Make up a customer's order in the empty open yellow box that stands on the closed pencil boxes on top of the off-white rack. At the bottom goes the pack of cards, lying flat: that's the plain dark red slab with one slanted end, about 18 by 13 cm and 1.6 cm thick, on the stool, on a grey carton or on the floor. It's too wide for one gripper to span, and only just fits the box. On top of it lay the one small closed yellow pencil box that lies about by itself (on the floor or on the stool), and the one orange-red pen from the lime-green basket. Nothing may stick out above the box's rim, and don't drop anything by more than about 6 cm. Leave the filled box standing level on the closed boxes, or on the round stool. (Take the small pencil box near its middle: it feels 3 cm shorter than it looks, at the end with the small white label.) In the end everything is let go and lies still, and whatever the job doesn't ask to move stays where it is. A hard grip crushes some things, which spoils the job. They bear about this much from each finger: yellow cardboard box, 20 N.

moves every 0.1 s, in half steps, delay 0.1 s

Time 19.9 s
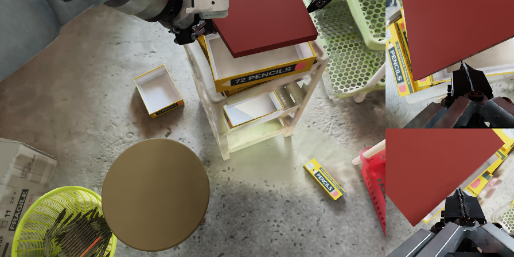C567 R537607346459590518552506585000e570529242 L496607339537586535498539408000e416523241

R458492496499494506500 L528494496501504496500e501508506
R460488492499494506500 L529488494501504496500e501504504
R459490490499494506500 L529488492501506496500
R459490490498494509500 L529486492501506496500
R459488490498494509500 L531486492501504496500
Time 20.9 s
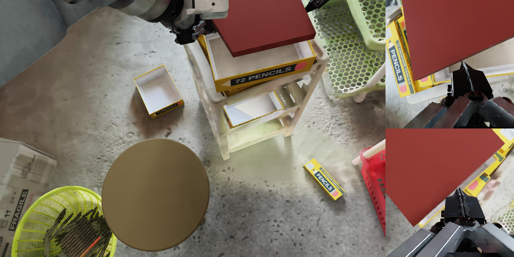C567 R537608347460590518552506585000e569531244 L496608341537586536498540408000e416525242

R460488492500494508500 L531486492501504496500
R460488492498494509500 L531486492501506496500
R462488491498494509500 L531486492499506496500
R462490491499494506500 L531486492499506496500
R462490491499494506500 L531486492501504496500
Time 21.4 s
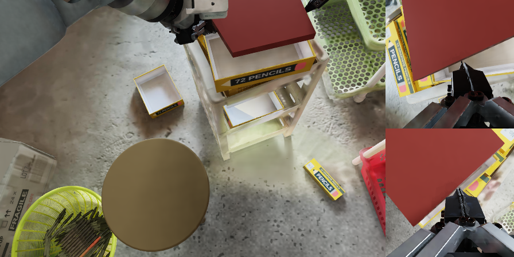C567 R537608347459589518552507585000e569531244 L496608341536586536498539408000e416525242

R459490490499494506500 L531488492501504496500
R459490490499494506500 L531488490501504494500
R461490489499494506500 L531488490501506494500
R461488489500494508500 L531488490501506494500
R462488491500494508500 L531486492501506496500
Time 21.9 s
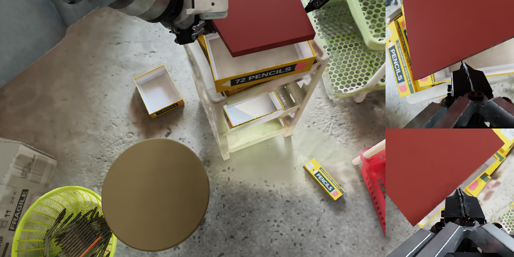C567 R537608347460590518552506585000e569530244 L496608341536586536498540408000e416525242

R460488492498494509500 L531486492501504496500
R460488492498494509500 L531486492499504496500
R460490492499494506500 L531486490499506496500
R462490491499494506500 L531488490501506496500
R462490491499494506500 L531488492501504496500
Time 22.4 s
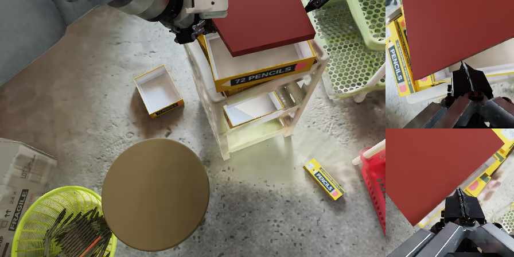C567 R537608347459590518552506585000e569531244 L496608341536586536498539408000e416525242

R460488492499494506500 L531488492501504496500
R460488492499494506500 L531488490501506496500
R462488491500494508500 L531486490501506496500
R462488491500494508500 L531486490501506494500
R456498484500492502500 L527502482502502489500
R453506479500490498500 L523516475502500487500
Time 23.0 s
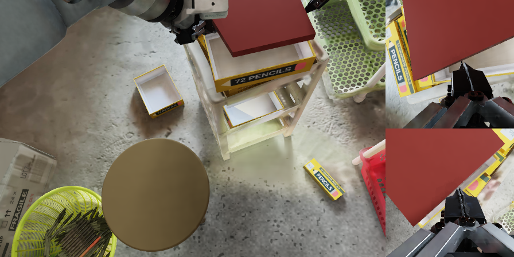C567 R537608347460590518552506585000e569530244 L496608341537585537498540408000e415525242

R453504479498490500500 L525516472500502490500
R458508486499492504500 L531512480498506492500
R461512489499494506500 L532510485499506494500
R461508488499494506500e510506500 L530504488501506496500
R459506488500494508500e513508502 L531500490501504496500
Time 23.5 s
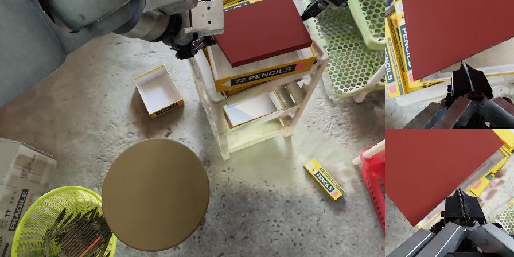C567 R536612346464591518551503586000e569529243 L495614339539584537501540408000e411528242

R457508488498494511500 L527502492501504496500
R456510486496492509500 L527504491501504496500
R457506488498492509500 L527500491501506494500
R457502490500494508500 L527496492501506494500
R457502488500494508500 L527496494501504496500
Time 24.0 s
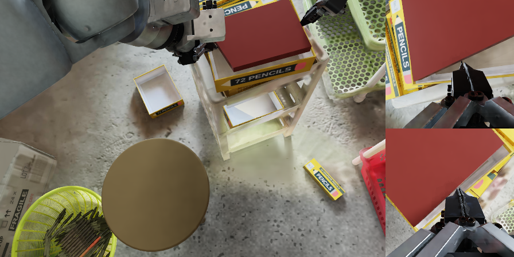C567 R536616346463591518551503586000e571531243 L495618338539584537501540409000e411529242

R457502488498494509500 L527498494
R457500488498494509500 L527498492
R457498488498494509500 L527496491499506496500
R457494490498494509500 L527492491499506496500
R457492490498494509500e503506504 L527490494501504496500
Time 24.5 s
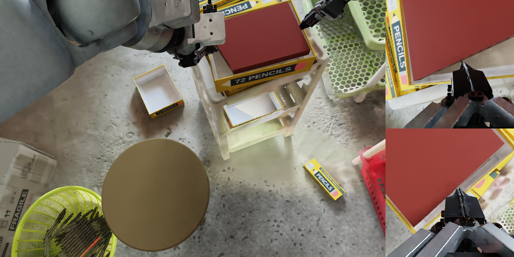C567 R536618346463591518551503586000e571531243 L495619338540584537501540408000e410530243

R457490490500494508500e504504501 L527488494
R457490490500494508500 L527488494
R457492488498494509500 L529488492501504496500
R457490488498494509500 L529488492501504496500
R459490488498494509500 L529488492499506496500
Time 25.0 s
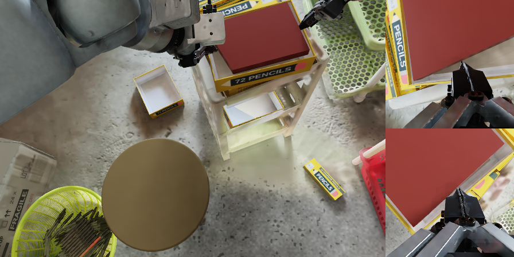C567 R536618346463591519551503586000e572532243 L495620338539584538501541409000e410530243

R459490488498494509500 L529488490499506496500
R459490490497494507500 L529486492501504496500
R459490490497494507500 L529486494501504496500
R459492490499494506500 L529486492501506496500
R459494490500494508500 L529486492501506496500
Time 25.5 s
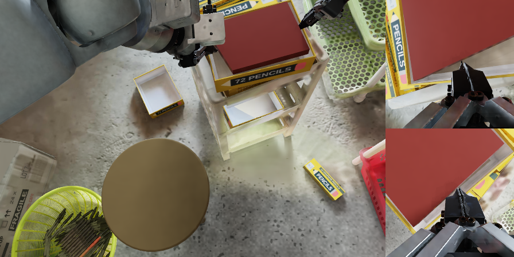C567 R536618346463591518551503586000e572532244 L495620338539584537501540408000e411530243

R459492488498494509500 L529486494501504496500
R459490490498494509500 L529486494501504496500
R459490490498494509500 L529486494501504496500
R459492490500494508500 L529486492501504496500
R459492490499494506500 L529486492501504496500
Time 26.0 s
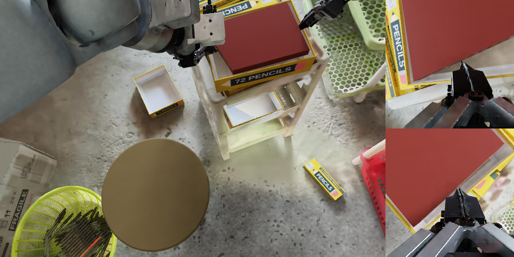C567 R536618346463591518551503586000e572532244 L495620338539584537501540408000e411530243

R459490488498494509500 L529486492501506496500
R459488490498494509500 L529486494501506496500
R459490490498494509500 L529484494501504496500
R459492490499494506500 L529486494501504496500
R459492490499494506500 L529486492501504496500
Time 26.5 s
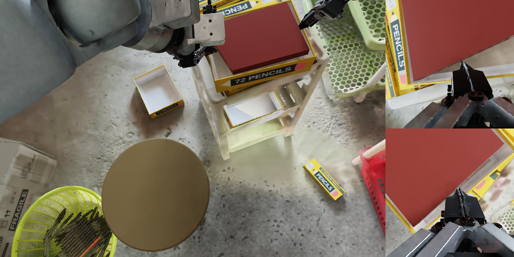C567 R536618346463591518551504586000e572532244 L495620338539584537501540408000e411530243

R459492490497494507500 L529486492501504496500
R459490490498494509500 L529486492501506496500
R459492490500494508500 L529484494501506496500
R461492488499494506500 L529484494501504496500
R459490488497492507500 L529484494501504496500
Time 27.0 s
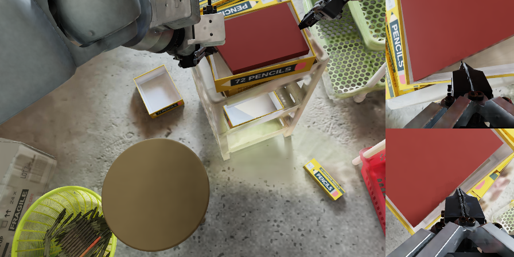C567 R536618346463591519551503586000e572532244 L495620338539584537501540408000e411530243

R459488490498494509500 L529484494501504496500
R462492491500494508500 L531484494501506494500
R461494489499494506500 L531484494501506494500
R459492488497494507500 L529484494503504495500
R459492488498494509500 L529484494503504495500
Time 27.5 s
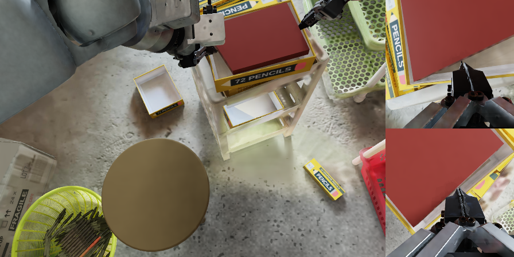C567 R536618346463591519551503586000e572532244 L495620338539584537501540408000e411530243

R459492490498494509500 L529484492501504496500
R459492488498494509500 L529484492501504496500
R459492488497494507500 L529484492501504496500
R480496494499494506500 L514492497501506494500
R500500498500494508500 L500498500501506494500
R502500500497494507500 L496496499
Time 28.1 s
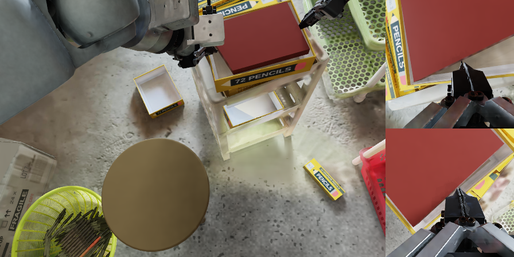C567 R536618346462591518550504587000e573532244 L495620338541584537500540409000e410530243

R505498503 L494494499
R507490507 L493492497
R509492504 L491492498
R511480502 L491480496
R512468500 L489468494
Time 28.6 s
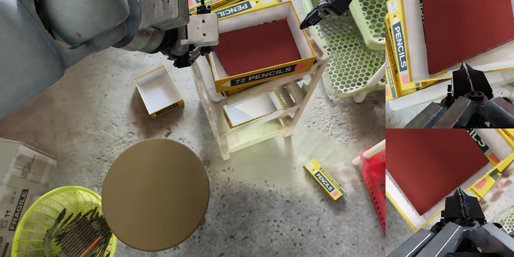C567 R537617345459590515548507588000e573534244 L494618338543583537500541409000e408530241

R514450491 L485452485
R515436483 L481444475
R509458486e518476478 L489464484e480494482
R503486495e513492491 L499488494e489506498
R496500499 L503502495
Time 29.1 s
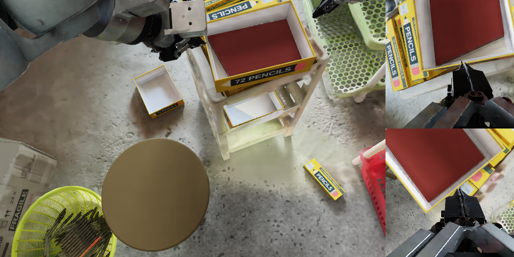C567 R540607343460590516548506588000e575529241 L490609335542583537500541409000e404527236

hold
hold
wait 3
R512498477500502498540 L482498483500500500526
R523498454499504496540 L466496464500500500526
R541498422499508494540 L441498440500498500522
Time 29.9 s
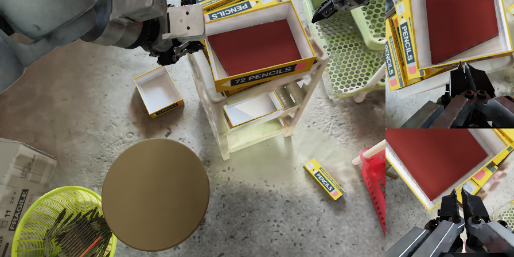C567 R541608341460590516549506587016e578527238 L488609332543583537500541409010e400528234

R551506400499510494540 L427504423500500502509
R556528385496510493530 L414524415498498500500
R557550380494510493518e539448412 L411540412496494499500e404546419
R554580393494510491507e524464436 L408562421495490497500e407564423
R555600409494512489500 L414572430495490495500
